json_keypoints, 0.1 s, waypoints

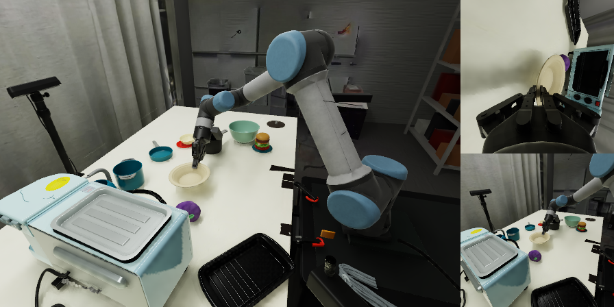R 631 -89 76, -1 72 -69, 1 69 72, 10. Camera 298 660 608, 21 -83 -51, -97 -24 0
{"arm": {"points": [631.2, -175.1, 159.1, 630.5, -99.0, 65.2, 630.7, -78.4, 86.6]}}

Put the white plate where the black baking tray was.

{"arm": {"points": [627.7, -175.3, 163.9, 627.4, -96.0, 73.3, 627.4, -82.1, 87.6]}}
